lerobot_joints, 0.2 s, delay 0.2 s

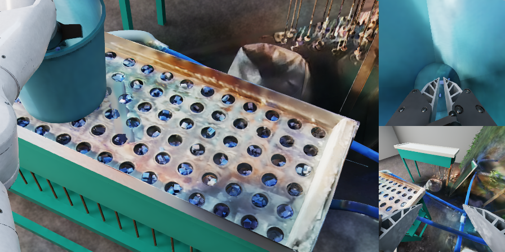R joints -62 -27 71 -104 73 53 -8, 554 -292 240, 78 22 -59, 29 -96 2, 82. L joints 2 -47 14 -23 -112 49 11, 622 567 153, 49 27 -83, 47 -88 -1, 8. Camera 3 2 865, 57 23 -79, 36 -93 -2
{"right_j1.pos": -61.7, "right_j2.pos": -26.9, "right_j3.pos": 71.4, "right_j4.pos": -104.1, "right_j5.pos": 73.0, "right_j6.pos": 52.7, "right_j7.pos": -7.7, "right_grip.pos": 99, "left_j1.pos": 1.5, "left_j2.pos": -47.3, "left_j3.pos": 13.8, "left_j4.pos": -22.6, "left_j5.pos": -111.9, "left_j6.pos": 49.3, "left_j7.pos": 10.6, "left_grip.pos": 9}

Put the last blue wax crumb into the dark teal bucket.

{"right_j1.pos": -61.7, "right_j2.pos": -26.9, "right_j3.pos": 71.4, "right_j4.pos": -104.1, "right_j5.pos": 73.0, "right_j6.pos": 52.7, "right_j7.pos": -7.7, "right_grip.pos": 99, "left_j1.pos": 2.3, "left_j2.pos": -47.9, "left_j3.pos": 13.9, "left_j4.pos": -22.0, "left_j5.pos": -112.2, "left_j6.pos": 48.9, "left_j7.pos": 11.3, "left_grip.pos": 28}
